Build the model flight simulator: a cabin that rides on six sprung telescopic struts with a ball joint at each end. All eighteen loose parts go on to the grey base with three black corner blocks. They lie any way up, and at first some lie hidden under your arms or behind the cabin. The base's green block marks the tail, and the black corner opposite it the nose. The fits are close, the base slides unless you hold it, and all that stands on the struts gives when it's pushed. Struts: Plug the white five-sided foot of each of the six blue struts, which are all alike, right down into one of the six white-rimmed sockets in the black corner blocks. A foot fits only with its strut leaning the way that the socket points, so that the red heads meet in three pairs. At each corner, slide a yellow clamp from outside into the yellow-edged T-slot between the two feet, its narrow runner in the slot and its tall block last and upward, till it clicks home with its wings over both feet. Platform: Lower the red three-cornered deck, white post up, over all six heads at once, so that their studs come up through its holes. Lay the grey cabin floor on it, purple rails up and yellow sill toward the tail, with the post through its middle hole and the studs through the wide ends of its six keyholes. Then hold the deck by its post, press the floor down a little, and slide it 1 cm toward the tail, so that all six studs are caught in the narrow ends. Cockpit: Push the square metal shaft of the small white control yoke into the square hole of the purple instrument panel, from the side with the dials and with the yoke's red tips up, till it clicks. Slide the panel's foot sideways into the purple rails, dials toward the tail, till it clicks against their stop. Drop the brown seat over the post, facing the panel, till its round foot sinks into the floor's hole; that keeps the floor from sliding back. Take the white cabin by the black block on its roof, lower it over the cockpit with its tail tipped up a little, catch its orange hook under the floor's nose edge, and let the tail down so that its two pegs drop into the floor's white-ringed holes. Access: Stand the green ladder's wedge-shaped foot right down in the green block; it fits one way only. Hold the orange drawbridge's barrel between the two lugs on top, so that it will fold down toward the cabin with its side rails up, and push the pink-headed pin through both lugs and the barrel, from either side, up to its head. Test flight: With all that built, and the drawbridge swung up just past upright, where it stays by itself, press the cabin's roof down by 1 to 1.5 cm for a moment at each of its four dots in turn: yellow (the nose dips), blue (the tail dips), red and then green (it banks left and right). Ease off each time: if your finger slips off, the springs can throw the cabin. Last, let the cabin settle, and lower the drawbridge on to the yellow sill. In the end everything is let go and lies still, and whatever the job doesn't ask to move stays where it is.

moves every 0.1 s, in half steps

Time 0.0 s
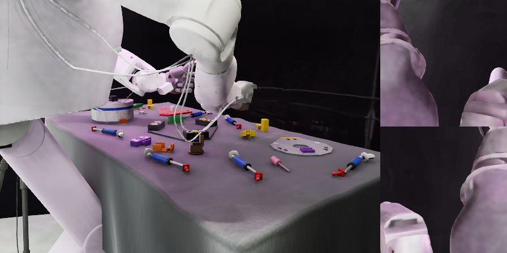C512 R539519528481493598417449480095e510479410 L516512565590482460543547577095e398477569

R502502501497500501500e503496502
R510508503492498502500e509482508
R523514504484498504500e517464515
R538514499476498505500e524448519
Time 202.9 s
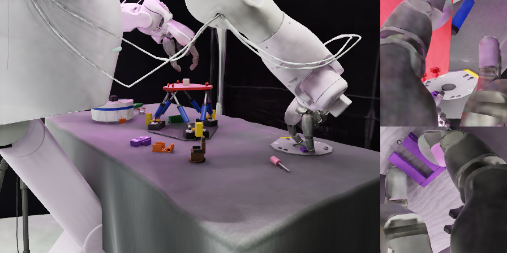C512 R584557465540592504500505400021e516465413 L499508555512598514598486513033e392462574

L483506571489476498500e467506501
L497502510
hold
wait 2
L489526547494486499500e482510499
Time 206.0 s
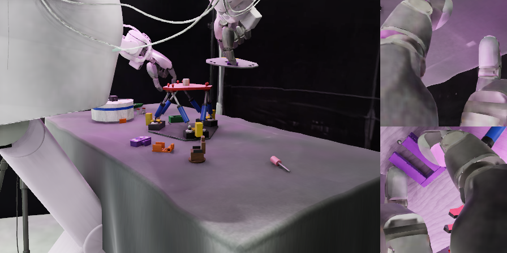C512 R536501509533593512490517402021e516448400 L478531599510599507580488558033e373469572

R481472500e499496495
R496490500e499498497
hold
hold
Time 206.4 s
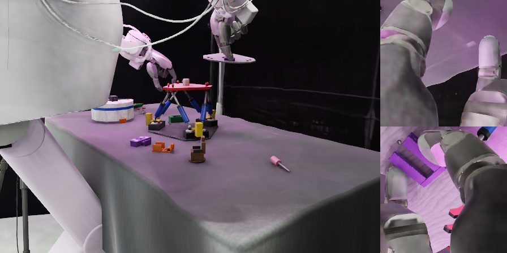C512 R535498509534593513490517402021e516448400 L478531599510599507580488558033e373469572

hold
hold
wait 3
R438528515492480493490e505498519
R324578526479444485490e511496553
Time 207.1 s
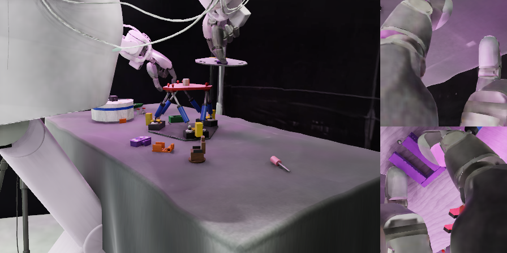C512 R523504511536593513504512401021e516447402 L478531599510599507580488558033e373469572

R308584514479438485490e510496557
R409538500490470494490e504498528
R487504499
hold
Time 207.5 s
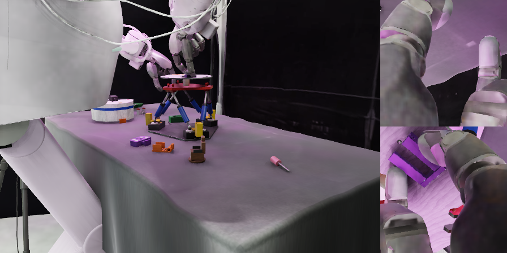C512 R505511512537592513524504403021e517447409 L478531599510599507580488558033e373469572

hold
hold
R502506501
R502512501
R500510500
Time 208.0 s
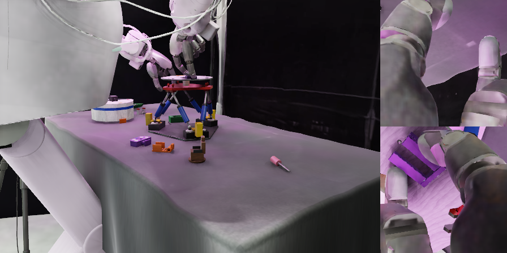C512 R506513512537592513524504403021e517447409 L478531599510599507580488558033e373469572

R500508500502500501490
R500510500e500480504
R501510498e500474507
R502506501
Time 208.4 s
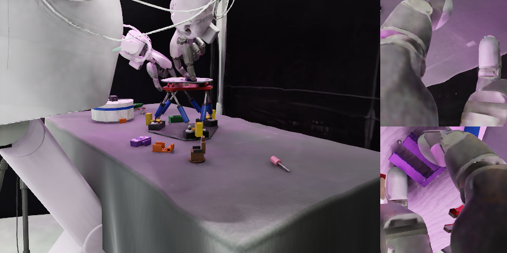C512 R506515512537592514524505403021e517445410 L478531599510599507580488558033e373469572

R500508500
R500506500
R500506500
R499508502e499482509
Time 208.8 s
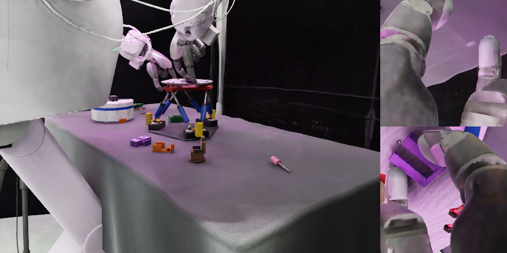C512 R506516512537592514524505403021e517445410 L478531599510599507580488558033e373469572

R499508502e499478509
R502506501
R500508500
R500508500
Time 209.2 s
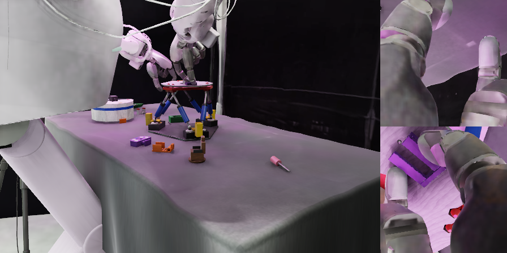C512 R506517512537592514524505403021e517442412 L478531599510599507580488558033e373469572

R500504500
R500504500e499484506
R500508500e499482509
R500506500
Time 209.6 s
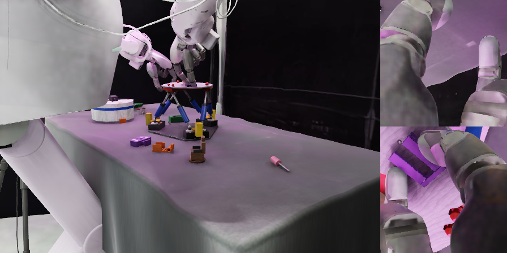C512 R506519512537592514524505403021e517441413 L478531599510599507580488558033e373469572

R500504500
hold
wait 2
L503498495497500501500e503500499
L510490478490498501500e506498501
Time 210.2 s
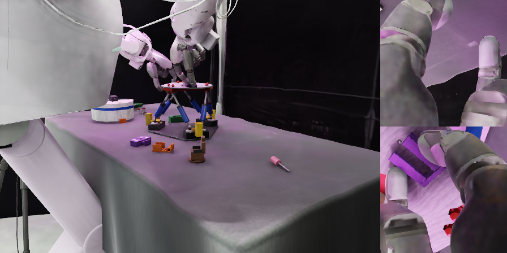C512 R506519512537592514524505403021e517441413 L479531598510599505580489559033e373469572

L519480456481496500500e512498503
L524470435473496503500e515496502
L526462420467496504500e519494504
L524456408466500506500e521494503
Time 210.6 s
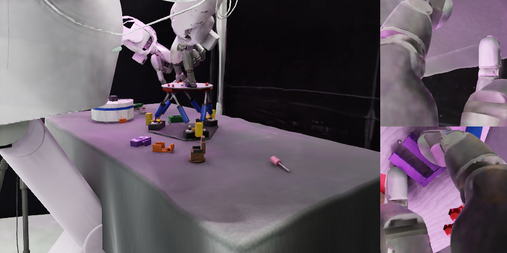C512 R506519512537592514524505403021e517441413 L483525585508599486578502562033e376468573

L518454399466506510500e523492504
L511452399466508510500e523492504
L504452407471510511500e520492502
L497458419477512512500e517492503
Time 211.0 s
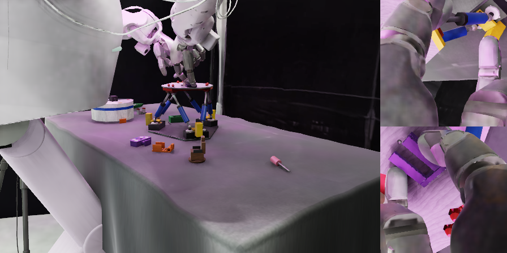C512 R506519512537592514524505403021e517441413 L485513561497591459581526553033e381466574

L494466439483510509500e513494501
L497480466491506504500e506496501
L500492488e503498499
hold
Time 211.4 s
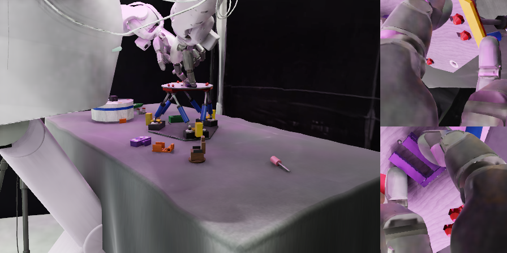C512 R506519512537592514524505403021e517441413 L485510554493589454582531548033e383466574

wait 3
L504502489495500501500e509500501
L515504467484502507500e528496500
L527504446476502514500e548490501
L534502434472502516500e561486499
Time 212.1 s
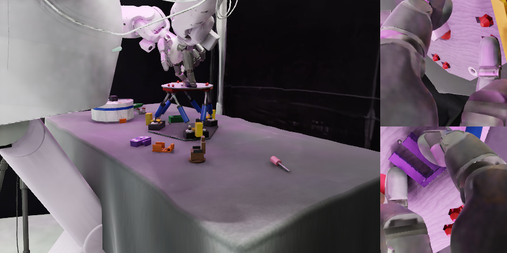C512 R506519512537592514524505403021e517441413 L489511545486580442579544542033e389464574

L533498436475502515500e560482496
L528496449480500514500e551480496
L520496470488500509500e534486497
L508498491e513494498
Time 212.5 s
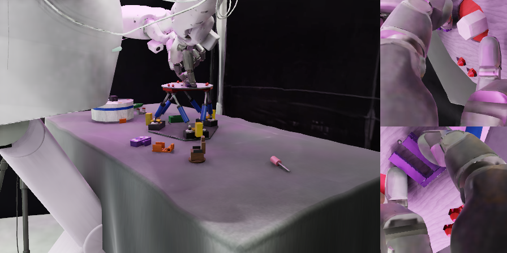C512 R506519512537592514524505403021e517441413 L494510536479571432575556535033e399461573

hold
hold
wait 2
L501506494
L503510488
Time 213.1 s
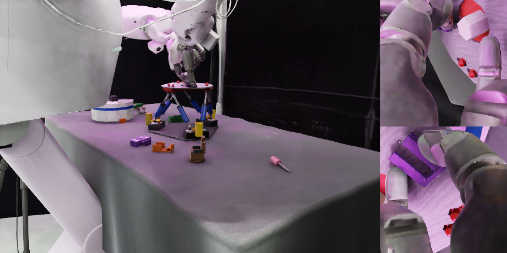C512 R506519512537592514524505403021e517441413 L494511535479570432575556535033e399461573

L502512485
L502508489
L502508492e504488500
Re499484506 L503508490e506486501
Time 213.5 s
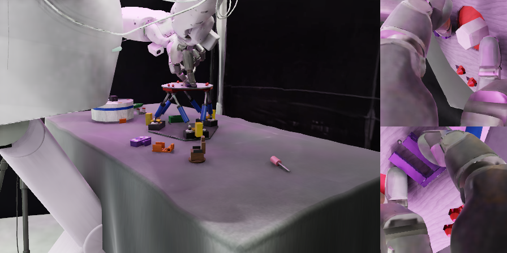C512 R506519512537592514524505403021e517441413 L494513533479570432575556535033e400461573

Re499482506 L503504490
L501506491
L501506491
L501504494
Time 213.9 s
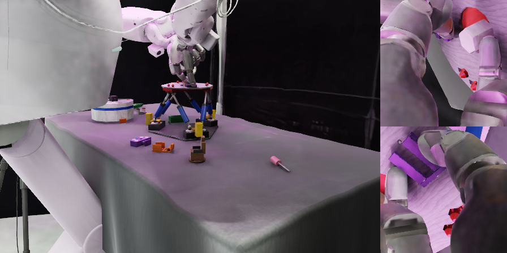C512 R506519512537592514524505403021e517439414 L494514531479570432575556535033e401460573

L502502497
L503502495
R498500503 L500502496e504486500
R497500505e497486512 Le503482502
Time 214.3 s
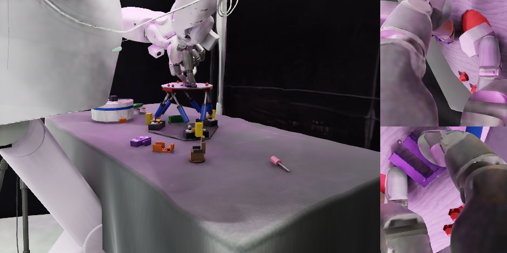C512 R506519512537592514524505403021e517438414 L494514530479570432575556535033e401459573

R497500505e497484512
R499500506
R498500508
R499500506
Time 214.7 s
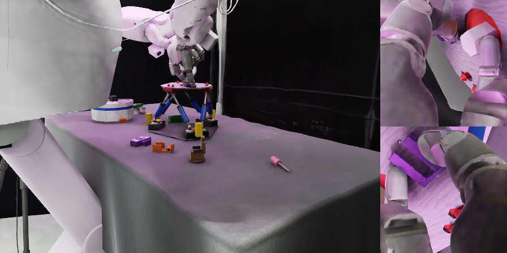C512 R505519514537592514524505403021e517437416 L495514531479570432575556535033e401458573

R499500506
R498500508
R497500505
R500500500 Le504486500
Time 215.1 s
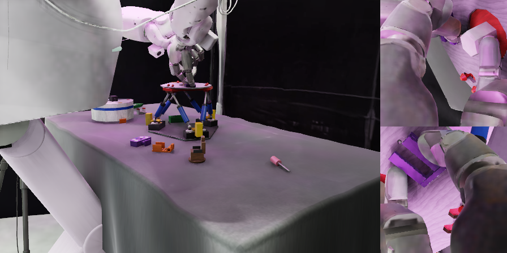C512 R505519515537592514524505403021e517437418 L495514531479570432575556535033e401458573

R501500498 Le504484500
hold
hold
hold
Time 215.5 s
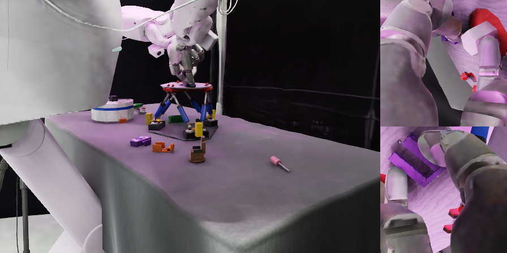C512 R505519515537592514524505403021e517437417 L495514530479570432575556535033e402457573

hold
hold
hold
hold
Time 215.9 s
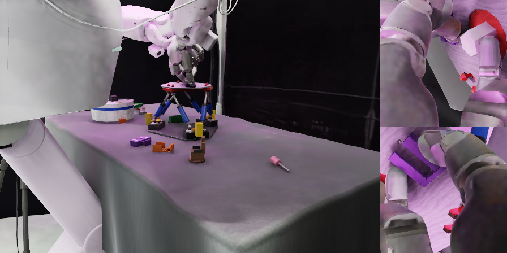C512 R505519515537592514524505403021e517437417 L495514531479570432575556535033e402456573

hold
R500500500500500500514 L501500503
R498498499500500500509 L500500504
R498498499500500500510 L499500506
L499500506
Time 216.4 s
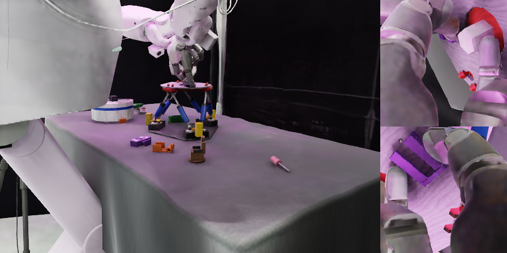C512 R505519515537592514524505403026e517437417 L495514531479570432575556535033e402456573

R500498500 L500500504
R498496499
R498496499
hold
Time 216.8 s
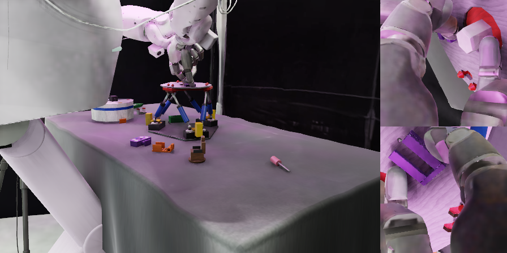C512 R505519514537592514524505403027e517437417 L495514531479570432575556535033e401457573

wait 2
L495498501496498502500e495502501
L486488501485492505500e482510503
L475476499472486512500e468516507
L466466503465482516500e458520505
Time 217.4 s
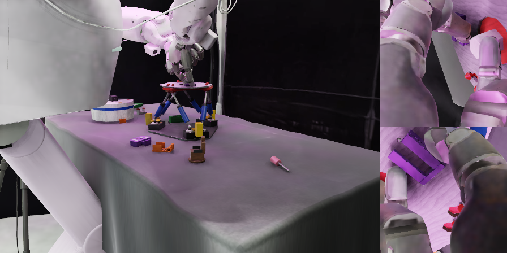C512 R505518514537592514524505403027e517436417 L491510531481558421569566531033e397459574

L461458507461482514500e450522506
L457454510462486513500e449520504
L461456512465488512500e452514502
L468464511473492510500e462510501
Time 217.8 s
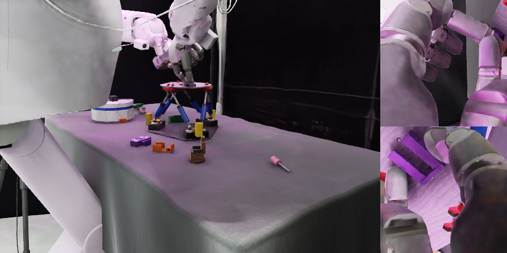C512 R505518514537592514524505403027e517436417 L482500533485532406559579518033e387462575

L479478508485496505500e477506500
L492492502495498501500e491502499
hold
hold
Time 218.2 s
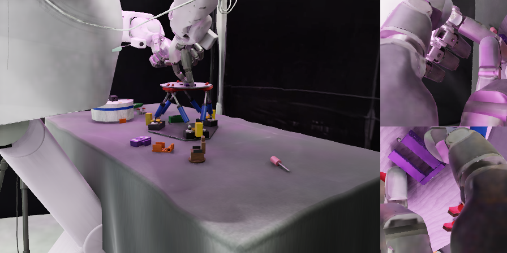C512 R505518514537592514524505403027e517436417 L480498534486528405558580515033e384463574

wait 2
L499500497497500501500e500502500
L495502488491498504500e496502500
L490504478482496508500e493504500
L485506470472494512500e489506498
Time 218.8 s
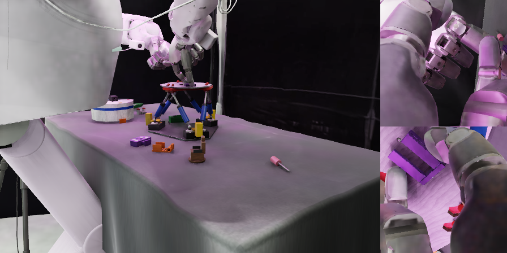C512 R505518514537592514524505403027e517436417 L479498530487517402554584507033e383464574

L482506464463492515500e487508499
L478506462458488520500e483508497
L479506464455484522500e480508498
L482506468450482526500e480510498
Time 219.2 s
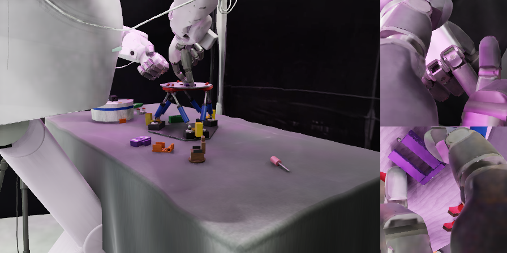C512 R505518514537592514524505403027e517436417 L474499522498482402541590482033e379465574

L483510474448480532500e479510497
L483514481447476534500e477510496
L487520487448472537500e475508495
L489528496448472541500e477508496
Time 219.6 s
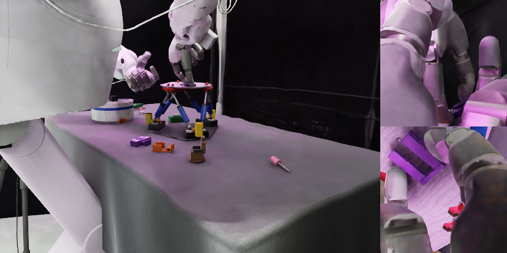C512 R505518514537592514524505403027e517436417 L472502518526447419523585452033e375467573

L487534502450472542500e477506496
L487542506454472543500e477504496
L485548510458472543500e477504496
L481552509464474541500e480502495
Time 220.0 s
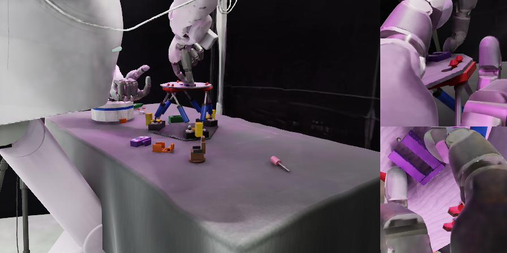C512 R505518514537592514524505403027e517436417 L469512520560438449510569428033e370468572

L481552509466476538500e481502496
L482548508471478534500e484502495
L481542505479484527500e488500497
L485530503486488520500e492500498
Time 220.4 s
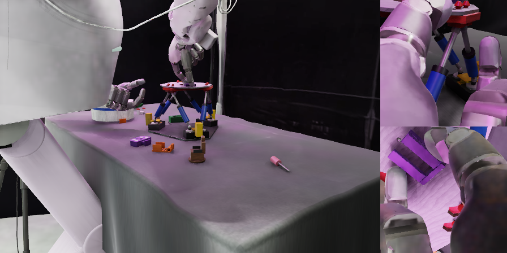C512 R505518514537592514524505403027e517436417 L465521521579447470507556417033e367469571

L492518502491492511500e494500499
L496506502495498504500e498502499
hold
hold
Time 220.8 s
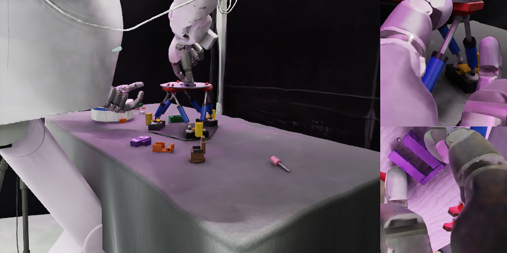C512 R505518514537592514524505403028e517436417 L464523522582449474506553416033e367469571

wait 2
L505504496498500503500e504502500
L516512489494502510500e519504504
L528522477492504518500e536508505
L537532464486508527500e553508505
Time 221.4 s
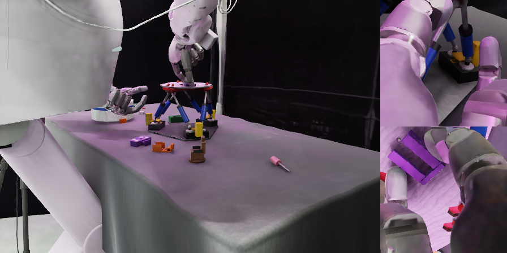C512 R505518514537592514524505403028e517436417 L467525519585455475501550414033e370470572

L543540451484512535500e569506506
L540544440483514541500e581500504
L532546433484518546500e588494501
L523546430487522550500e593486497
